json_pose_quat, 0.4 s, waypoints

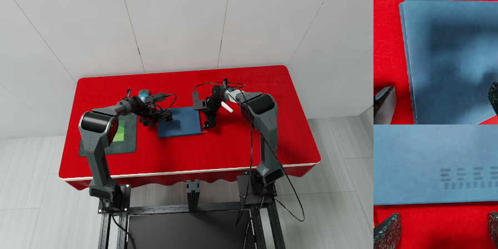R 342 -114 17, 0 30 -95, 100 -3 -1, 90. L 339 98 37, 11 -35 -93, -7 -94 35, 96. Camera -185 8 992, 46 -3 -89, -10 -100 -2
{"right": {"position": [0.342, -0.114, 0.017], "rotation": [0.108, -0.710, -0.688, -0.106], "gripper": 0.090}, "left": {"position": [0.339, 0.098, 0.037], "rotation": [0.178, 0.982, -0.023, 0.059], "gripper": 0.096}}

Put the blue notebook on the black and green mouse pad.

{"right": {"position": [0.340, -0.098, 0.019], "rotation": [0.112, -0.707, -0.691, -0.102], "gripper": 0.091}, "left": {"position": [0.341, 0.079, 0.038], "rotation": [0.180, 0.981, -0.024, 0.059]}}
